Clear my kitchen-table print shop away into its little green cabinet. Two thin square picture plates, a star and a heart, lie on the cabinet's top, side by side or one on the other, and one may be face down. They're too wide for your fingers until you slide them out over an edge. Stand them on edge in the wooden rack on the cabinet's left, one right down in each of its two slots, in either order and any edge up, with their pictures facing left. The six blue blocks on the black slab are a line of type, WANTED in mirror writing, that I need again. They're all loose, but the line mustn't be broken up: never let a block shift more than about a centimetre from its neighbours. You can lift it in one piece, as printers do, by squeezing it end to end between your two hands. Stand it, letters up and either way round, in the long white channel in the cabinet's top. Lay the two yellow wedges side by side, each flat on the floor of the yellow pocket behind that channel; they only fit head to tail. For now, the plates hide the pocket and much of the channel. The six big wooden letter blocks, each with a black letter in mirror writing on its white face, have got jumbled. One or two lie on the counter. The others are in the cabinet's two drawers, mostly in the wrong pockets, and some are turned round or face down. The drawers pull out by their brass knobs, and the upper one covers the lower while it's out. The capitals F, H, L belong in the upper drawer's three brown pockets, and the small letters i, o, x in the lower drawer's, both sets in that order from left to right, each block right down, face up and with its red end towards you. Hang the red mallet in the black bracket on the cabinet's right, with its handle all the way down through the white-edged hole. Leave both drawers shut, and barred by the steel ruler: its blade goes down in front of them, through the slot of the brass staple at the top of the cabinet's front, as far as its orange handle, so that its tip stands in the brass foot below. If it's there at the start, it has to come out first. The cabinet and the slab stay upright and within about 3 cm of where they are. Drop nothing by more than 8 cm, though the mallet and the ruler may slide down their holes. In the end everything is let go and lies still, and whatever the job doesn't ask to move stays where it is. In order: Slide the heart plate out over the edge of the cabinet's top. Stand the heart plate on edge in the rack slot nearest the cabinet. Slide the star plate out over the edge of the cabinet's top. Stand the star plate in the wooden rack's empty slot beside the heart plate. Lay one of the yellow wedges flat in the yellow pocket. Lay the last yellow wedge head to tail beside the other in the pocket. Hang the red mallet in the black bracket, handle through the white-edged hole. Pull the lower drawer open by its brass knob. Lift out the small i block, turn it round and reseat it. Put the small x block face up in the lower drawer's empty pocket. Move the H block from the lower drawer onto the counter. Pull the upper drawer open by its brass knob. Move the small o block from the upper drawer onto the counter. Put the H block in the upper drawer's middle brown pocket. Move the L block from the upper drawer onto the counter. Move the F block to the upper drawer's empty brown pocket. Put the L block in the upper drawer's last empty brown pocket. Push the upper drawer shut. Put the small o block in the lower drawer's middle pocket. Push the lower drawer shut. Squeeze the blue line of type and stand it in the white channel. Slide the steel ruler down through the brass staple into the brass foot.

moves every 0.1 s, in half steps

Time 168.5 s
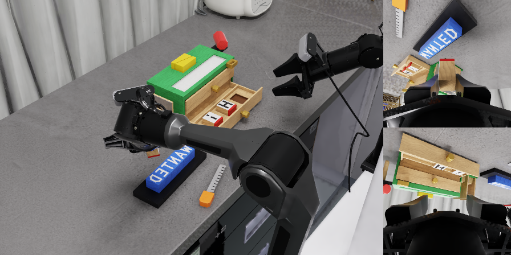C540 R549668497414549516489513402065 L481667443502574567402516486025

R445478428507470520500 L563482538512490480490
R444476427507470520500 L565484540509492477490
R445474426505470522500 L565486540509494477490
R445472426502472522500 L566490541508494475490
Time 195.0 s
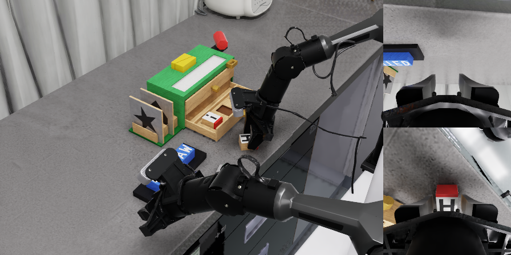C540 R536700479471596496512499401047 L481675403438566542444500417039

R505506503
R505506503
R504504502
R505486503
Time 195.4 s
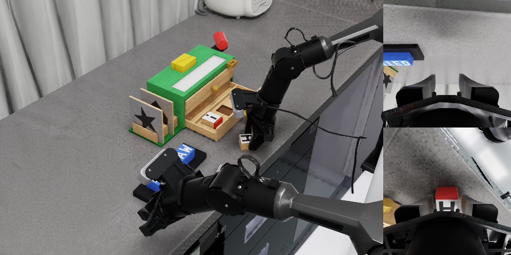C540 R536701479472596496512499401047 L481675403438566542444500417039

R505466503
R507452502
R505438503
R497428518501514504500
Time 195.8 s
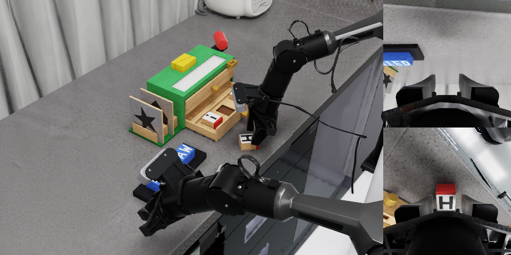C540 R537695479473596495512498401047 L481675403438566542444500417039

R491420533502526506500
R486418548501536507500
R484420555501540507500
R477426563501540507500
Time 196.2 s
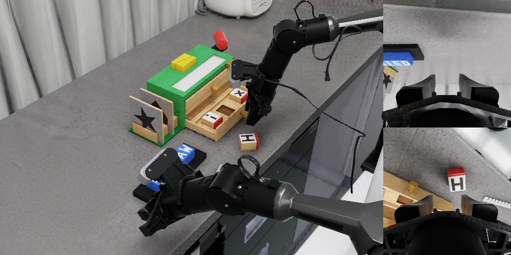C540 R535684485470595501494499400047 L481675403438566542444500417039

R473432567502540506500
R467450572502540506491
R465464576502540506491
R462480579502540506495
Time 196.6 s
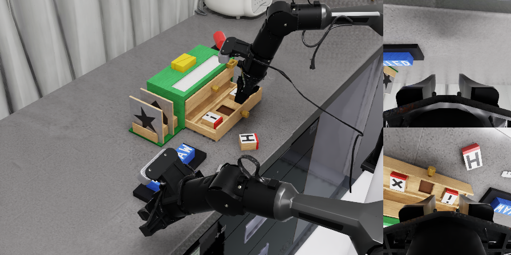C540 R529677496469595507474499403039 L481675403438566542444500417039

R461490577502540506500
R471492556504528505500
R474496550504526505500
R476494546502522506500
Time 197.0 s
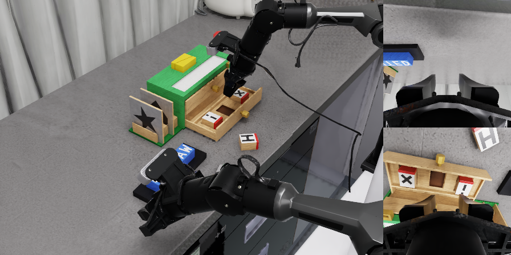C540 R524679504470594512459499409038 L481675403438566542444500417039

R477494548502524506500
R482490541502520506500
R483488535505516506500
R484486531505514506500
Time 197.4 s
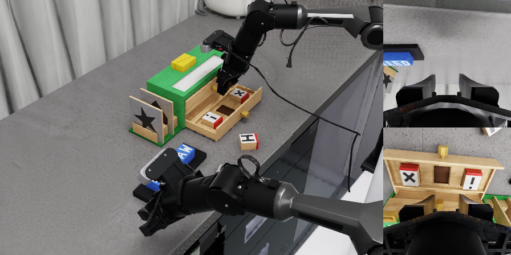C540 R521681509471595515450498413038 L481675403438566542444500417039

R486486530505512506500
R488484529505512506500
R490482529505512506500
R489482527505512506500
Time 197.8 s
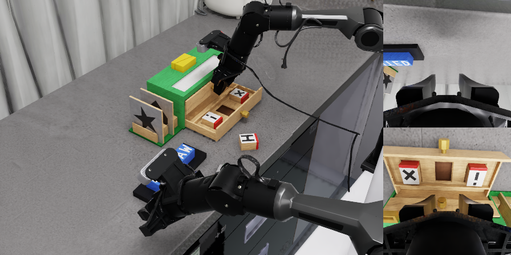C540 R519682511472594516446498416038 L481675403438566542444500417039

R491480526505512506500
R495480522505508506500
R499478517505506506500
R500476516505504506500
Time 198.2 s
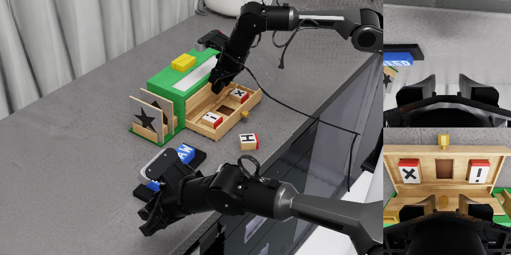C540 R518683513472594517443498418038 L481675403438566542444500417039

R499476514505504506500
R499476514505504506500
R499476514505502506500
R499478511505502506500
R499480508504502505500
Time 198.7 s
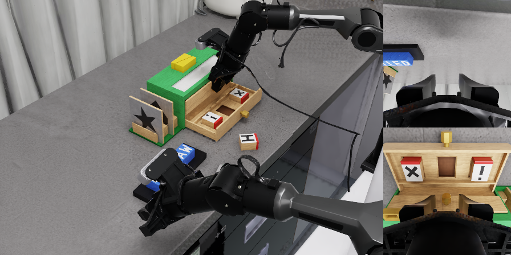C540 R519682514471594519443499418038 L481675403438566542444500417039

R498484504
R498490501
R500496500
hold
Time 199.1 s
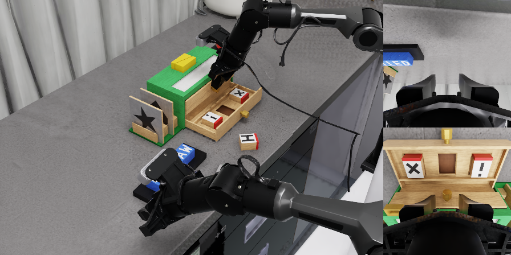C540 R518680515470593520442499418038 L481675403438566542444500417040

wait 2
R496516501
R490532503
R485548507
R485562510497500497500
R492554509
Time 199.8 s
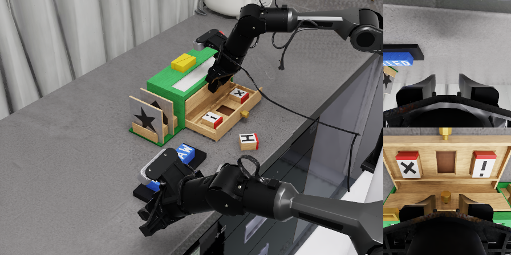C540 R516685516469593520442498418038 L481675403438566542444500417039

R497536505
R500518500
R500508494
R500508494499500498462
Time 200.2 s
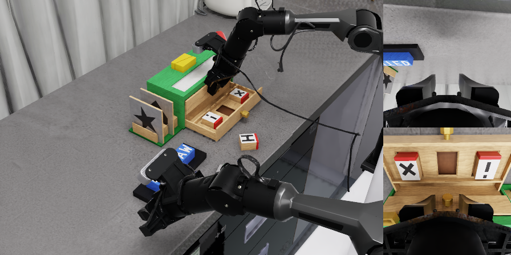C540 R516686517469593520442498419031 L481675403438566542444500417039

R500508494499500498462
R500510494499498498478
R502510496499498498484
R502510496499498498484
R502508496499500498484
R525512479
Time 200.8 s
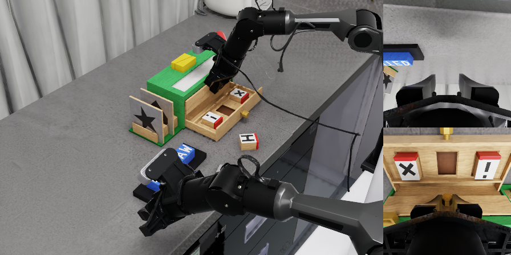C540 R516686516469593520442498418017 L481675403438566542444500417039

R547516463497500497490
R563518450
R562518453
R546518464
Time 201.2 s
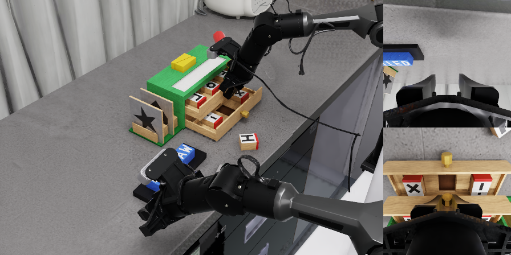C540 R526686510469593520443498418017 L481675403438566542444500417039

R538516471
R534516472
R532516473
R528516477
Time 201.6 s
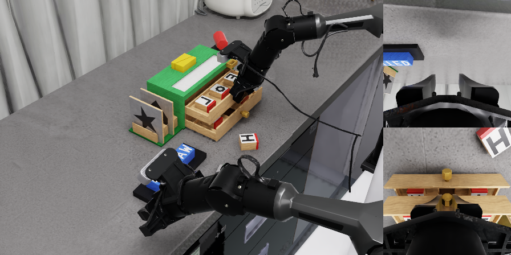C540 R531686505469593520443498418017 L481675403438566542444500417039

R521516482
R518514485
R516514484
R514514486
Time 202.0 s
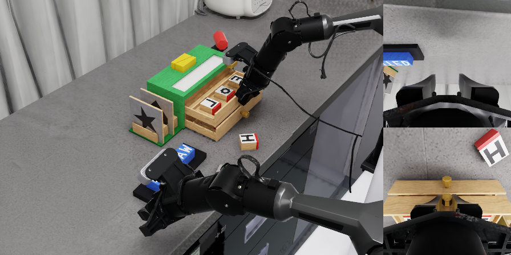C540 R534686503469593520443498418017 L481675403438566542444500417040

R514514486
R513512487
R509512489
R505512493
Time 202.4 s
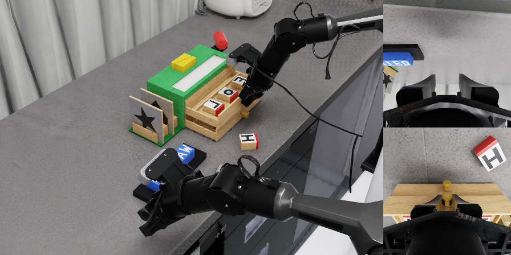C540 R536686502469593520443498418017 L481675403438566542444500417040

R502512496
R502512496
R502512496
R502512499
R502512499
R502510499
R502510499
R502510499
R502510499
R502508499
R502508499
R502508499
R502508499
R502506499
R502506499
R502506499
R502506499
R502506499
R502506499
R502506499499500498520
R502506499499500498520
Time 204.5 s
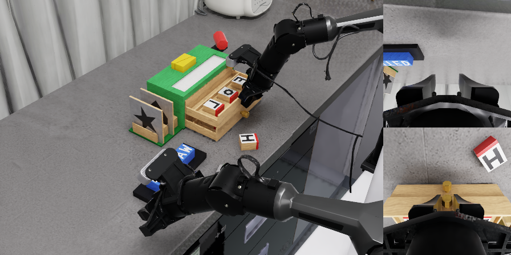C540 R536688502470593520442499419027 L481675403438566542444500417040

R502504499499500498515
R498484501
R495476504502496506500
R495478504502496506500
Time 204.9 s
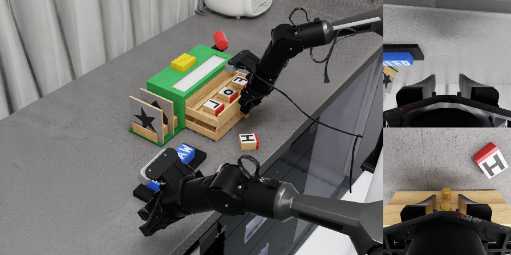C540 R537690501472594519441499419035 L481675403438566542444500417040

R497480503
R501468502
R504458499
R510452497
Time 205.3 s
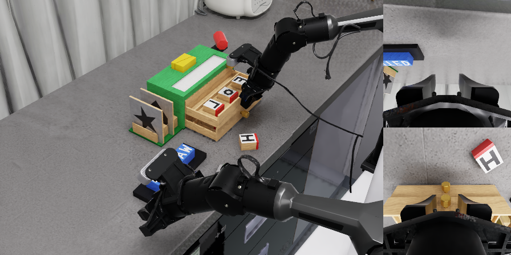C540 R537685501470593519442498418035 L481675403438566542444500417040

R513450494
R526460507500498503500
R538468520501496507500
R551478536501496510500
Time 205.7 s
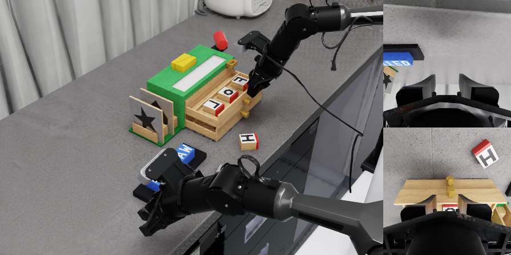C540 R541677502467592519443496418035 L481675403438566542444500417040

R556488545502496512500
R554494546503498513500
R553498547503498513500
R552502550505500512500
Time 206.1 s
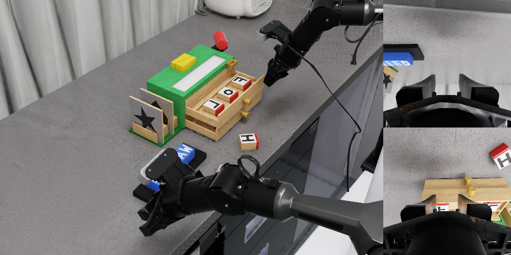C540 R552674510460590520444494417035 L481675403438566542444500417040

R551506551505502512500
R549510553507506512500
R551512554507508512500
R552512556509510511500
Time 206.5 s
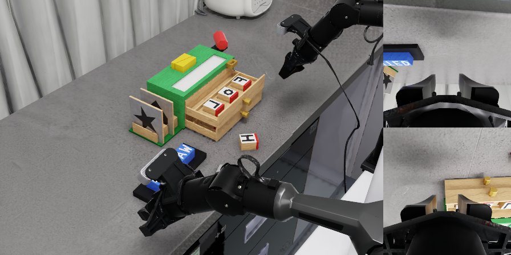C540 R563674519456586526441494419035 L481675403438566542444500417040

R552510556509510511500
R547510552511512509500
R539510546509510508500
R529510541508510506500
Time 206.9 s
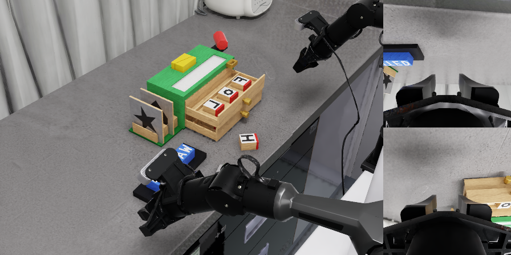C540 R573674527455582534437497423035 L481675403438566542444500417040

R513508528505506506500
R506508523502506506500
R506506523504506505500
R506506523504506505500
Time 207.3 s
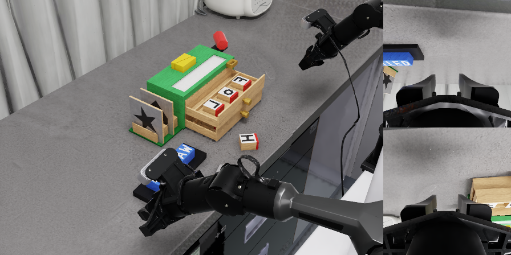C540 R577674529455581538435499424035 L481675403438566542444500417040

R505508522504506505500
R502508522502506506500
R501508520502506506500
R500508521501504504500
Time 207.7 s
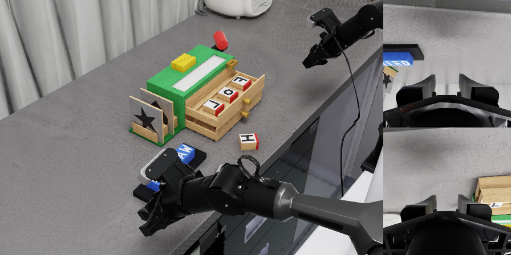C540 R580674531455579541433500426035 L481675403438566542444500417040

R500506521501504504500
R496508517
R490508513
R486508512
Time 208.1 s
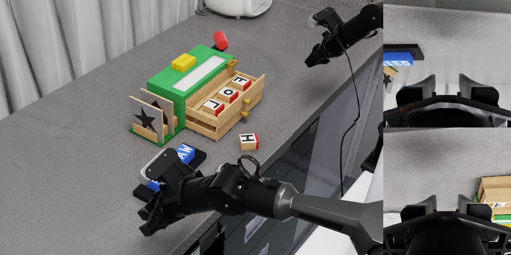C540 R582673532455579542432501426035 L481675403438566542444500417040

R486508512
R486508512
R486508512
R489510509
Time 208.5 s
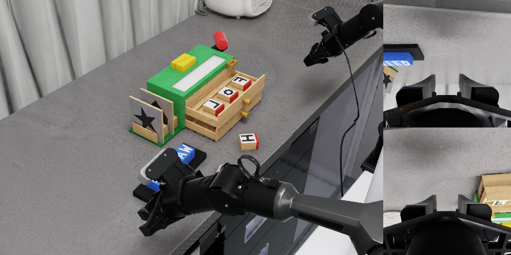C540 R581673533454578543432500427035 L481675403438566542444500417040

R492510506
R497506503
hold
hold
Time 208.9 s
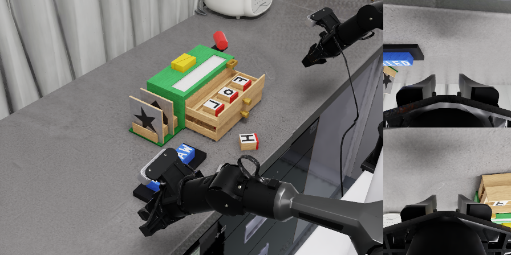C540 R580674534454578542432499427035 L481675403438566542444500417040

hold
R483478499503498503500
R467454499504496507500
R453434497505494509500
R451428494503494510500
R451430491503494510500
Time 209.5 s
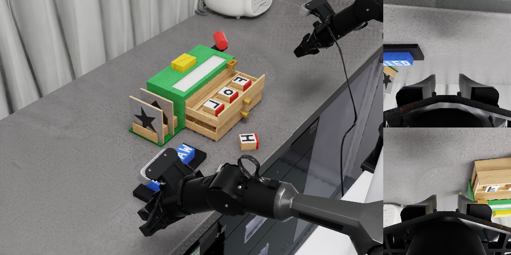C540 R572665533448575542434497425035 L481675403438566542444500417040

R451430491502494509500
R450430490502492509500
R448430488502492509500
R446434483502492509500
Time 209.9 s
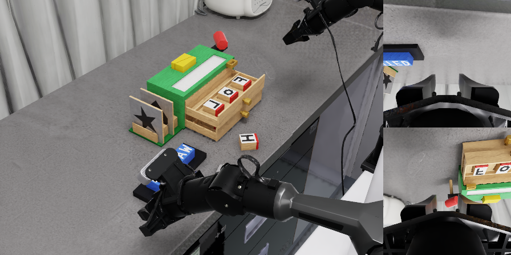C540 R563655532443572539438494422035 L481675403438566542444500417040

R444436479502492509500
R441442476501492507516
R440446475500492506516
R437460472497492503513
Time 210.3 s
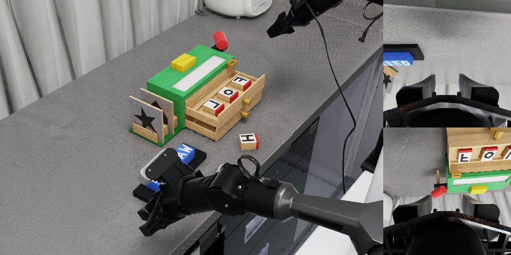C540 R552649529439571535443491419052 L481675403438566542444500417040

R436468467497490500507
R441484464495490497500
R444496461495492494500
R451510460494494490500
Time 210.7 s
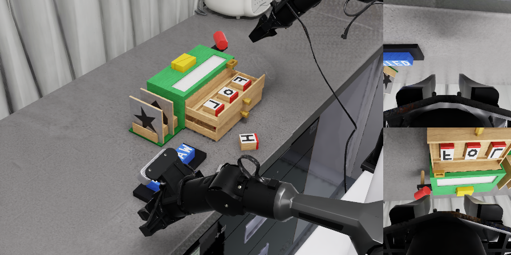C540 R540650523440575527447489416057 L481675403438566542444500417040

R455520462493496488500
R463528466493498485500
R469532466493500485500
R476534468494500484500
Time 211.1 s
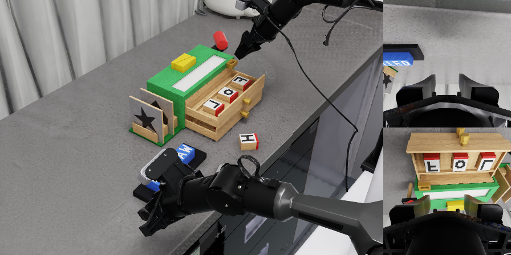C540 R532660517449583521447489416057 L481675403438566542444500417040

R479536468496502483500
R485532473496502483500
R489526478497504484500
R496514483500504487500
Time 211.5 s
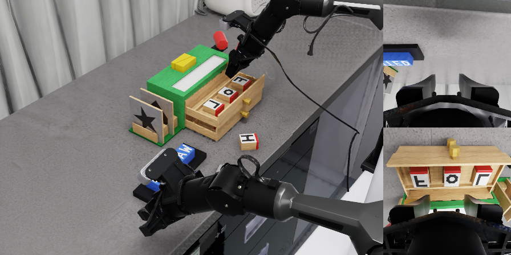C540 R527671513459590517446491417057 L481675403438566542444500417040

R504496489502502493500
R508490491503502495500
R509486492503502497500
R511488491503502495500
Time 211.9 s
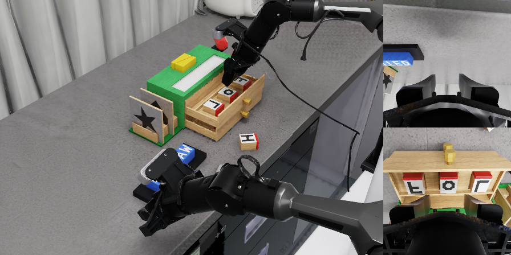C540 R526675511463592515445492417057 L481675403438566542444500417040

R512486493
R512484493505502496500
R512482495505502496500
R512482495
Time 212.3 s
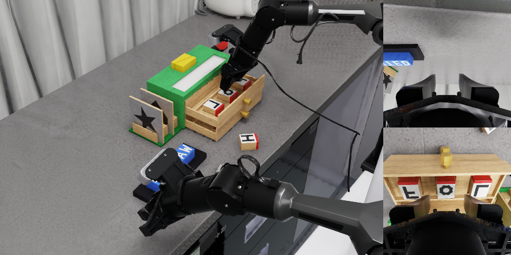C540 R525678510466593515444493417057 L481675403438566542444500417040

R515480496503502497500
R516474497
R517470499
R517466499
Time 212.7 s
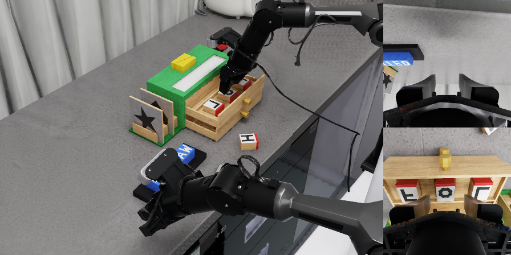C540 R524680510468594515444493418057 L481675403438566542444500417040

R517464499
R517464499
R519466497
R514468498
R510474499
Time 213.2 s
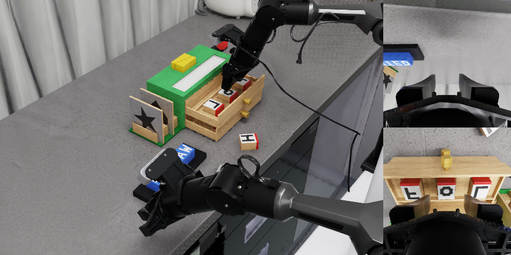C540 R526677509468593516443494418057 L481675403438566542444500417040

R506486500
R503496500
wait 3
R496518501499500496500
R493534501498500491500
